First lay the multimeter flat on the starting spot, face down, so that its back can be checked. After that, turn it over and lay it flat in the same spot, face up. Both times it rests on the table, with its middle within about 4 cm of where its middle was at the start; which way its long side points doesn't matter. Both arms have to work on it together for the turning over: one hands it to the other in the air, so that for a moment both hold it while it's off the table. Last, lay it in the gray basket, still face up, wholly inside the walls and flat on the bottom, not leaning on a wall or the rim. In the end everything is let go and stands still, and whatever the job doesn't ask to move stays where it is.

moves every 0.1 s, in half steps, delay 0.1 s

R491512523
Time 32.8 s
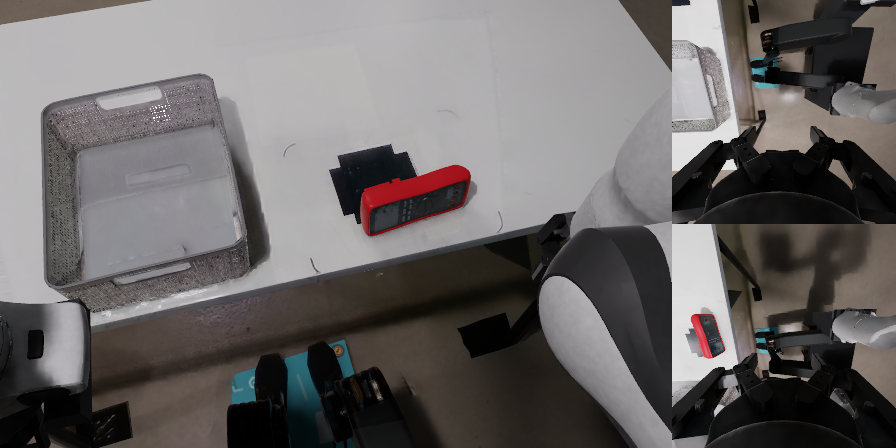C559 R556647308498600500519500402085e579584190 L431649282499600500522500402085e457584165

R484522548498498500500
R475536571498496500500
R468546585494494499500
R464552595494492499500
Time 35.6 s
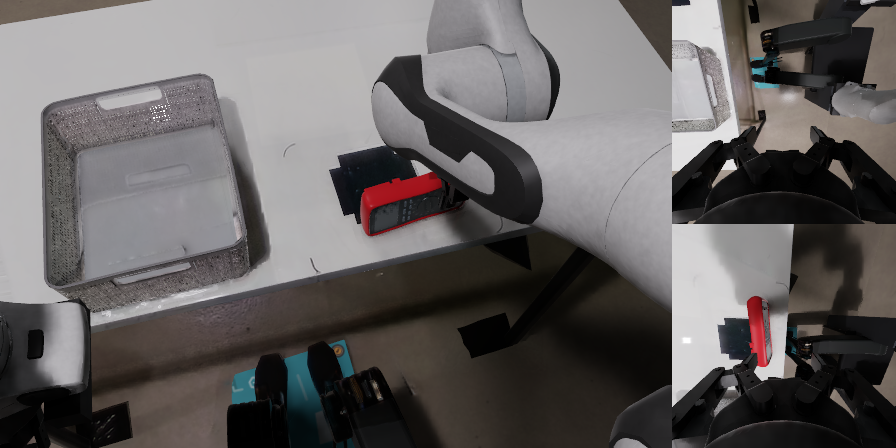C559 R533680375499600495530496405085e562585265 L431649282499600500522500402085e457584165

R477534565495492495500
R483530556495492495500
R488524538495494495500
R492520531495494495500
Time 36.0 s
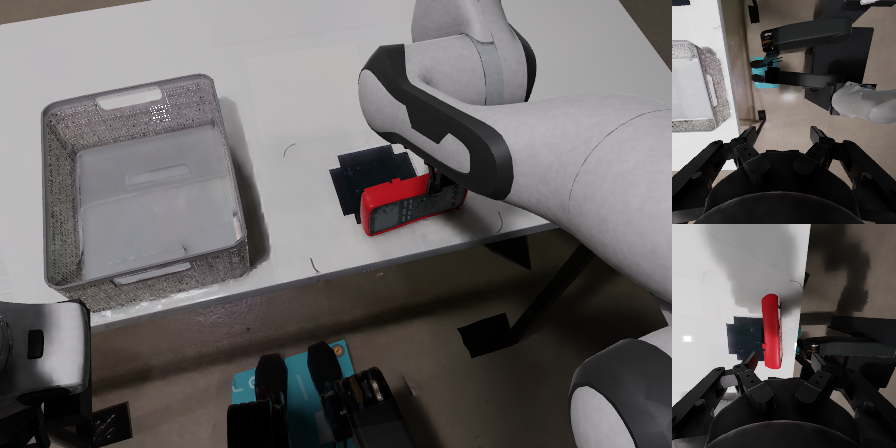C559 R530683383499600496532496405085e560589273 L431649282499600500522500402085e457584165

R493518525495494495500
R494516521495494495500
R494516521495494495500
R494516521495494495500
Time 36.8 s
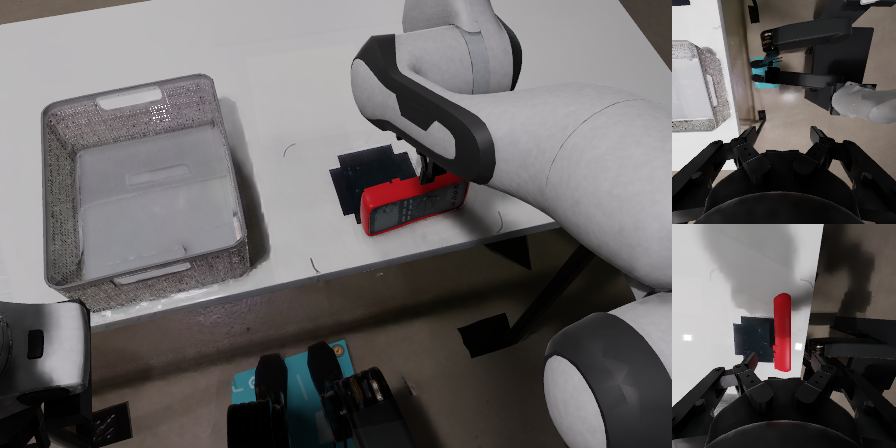C559 R528686389499600496533496406085e559594279 L431649282499600500522500402085e457584165

R499510504495496495500
R502508502495496495500
R502508502495498495500
R500506502
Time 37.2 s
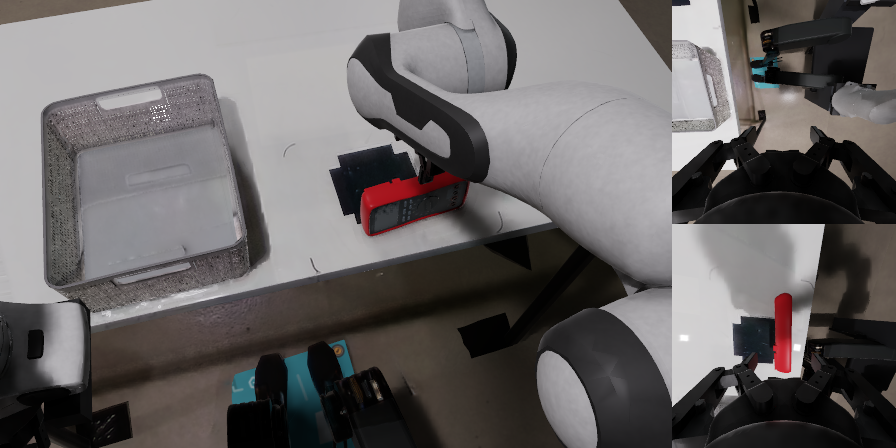C559 R528687390500600494534494406085e558595280 L431649282499600500522500402085e457584165

R500504502
hold
hold
hold
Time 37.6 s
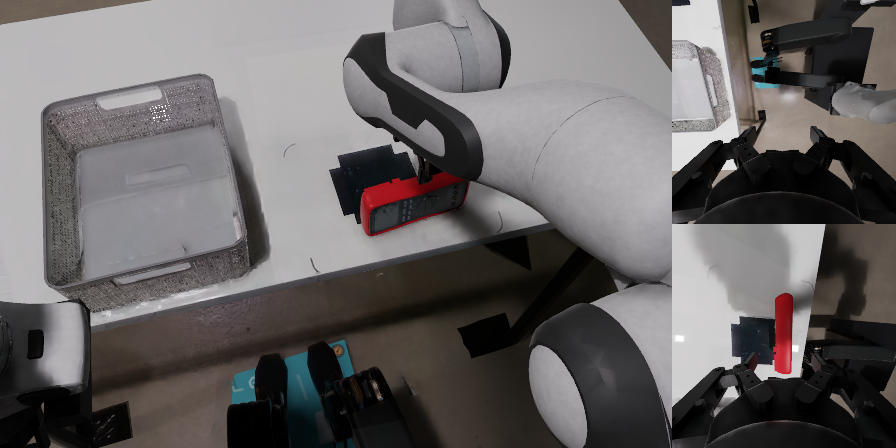C559 R528688390502600493535492406085e558597281 L431649282499600500522500402085e457584165

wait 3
R508520500
R516542503
R522570504498500500489
R525594505498500500489
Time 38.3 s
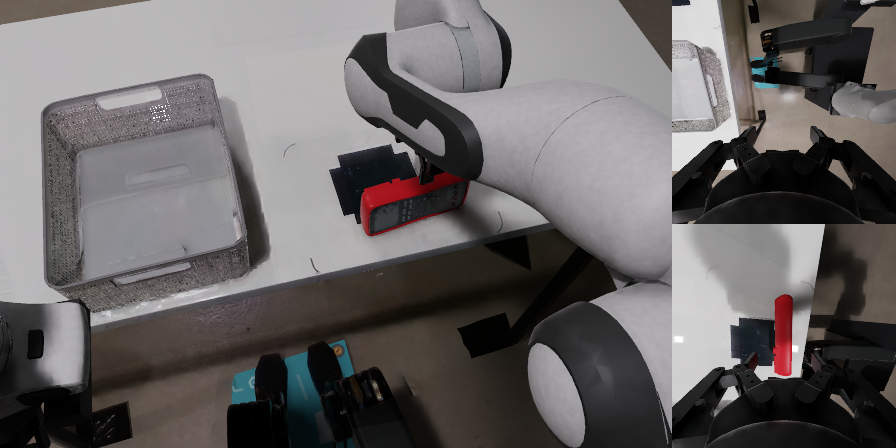C559 R528688390502600492534492406085e558597282 L431649282499600500522500402085e457584165

R521590506500498500493
R515588505502498502492
R510580502504498503492
R506556501505498503495
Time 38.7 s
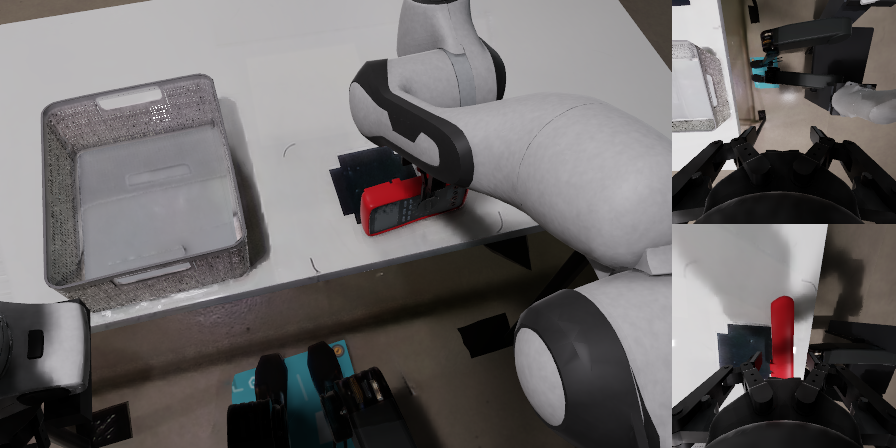C559 R532702390504599489533488406068e557601286 L431649282499600500522500402085e457584165

R504544501505498503500
R504534499505498503500
R504522501505498503500
R504516501505498503500
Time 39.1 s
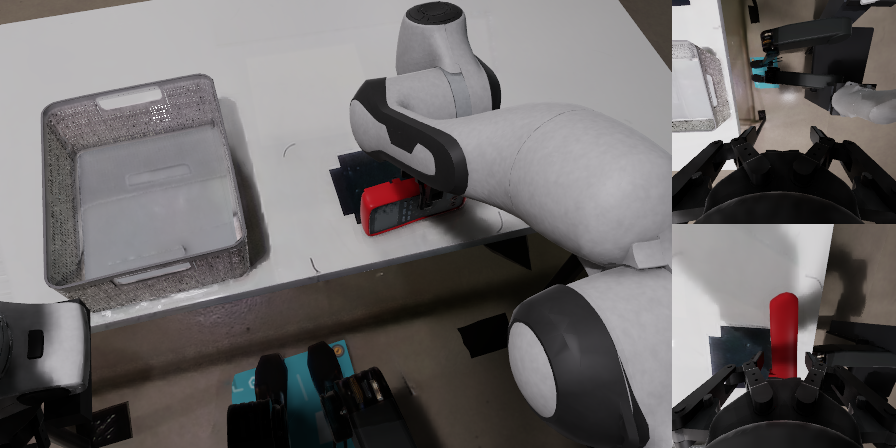C559 R532708390504599489533489406066e557603287 L431649282499600500522500402085e457584165

R504510501505498503460
R504508501505498503460
R504508501505498503460
R504508501505498503460
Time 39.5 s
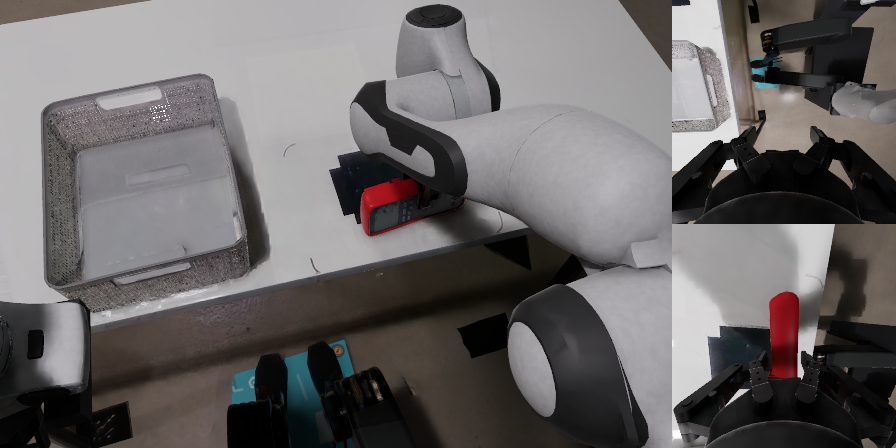C559 R532709390504599489533489406053e557603288 L431649282499600500522500402085e457584165

R504506499504498503460
R503504496502498502463
R503504496502498502463
R502504498502498502463
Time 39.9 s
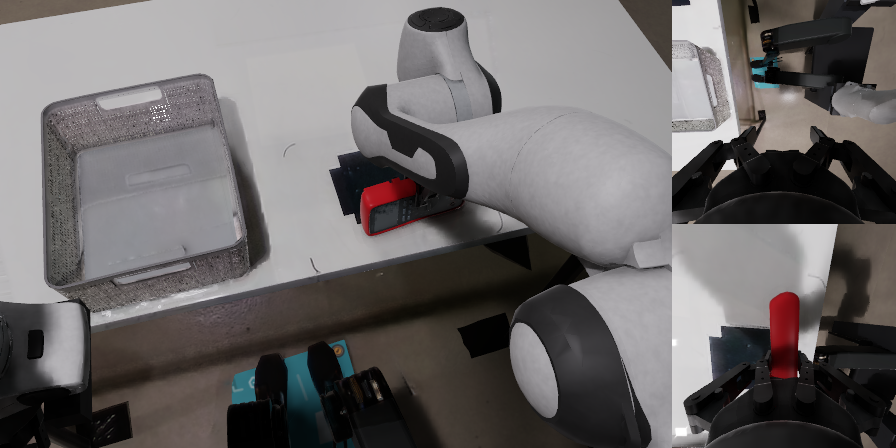C559 R532709391503600491534491406037e557603287 L431649282499600500522500402085e457584165

R502504498
R502504498
R502504498
R502504500
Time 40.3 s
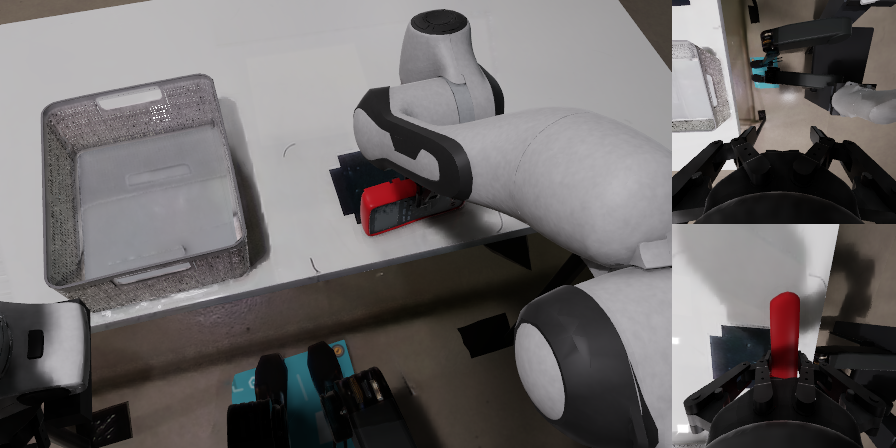C559 R532709390502600492534492406037e558602287 L431649282499600500522500402085e457584165

R502498500
R502494500
R502476500
R502460500
R502448498
R500436498
R495438497
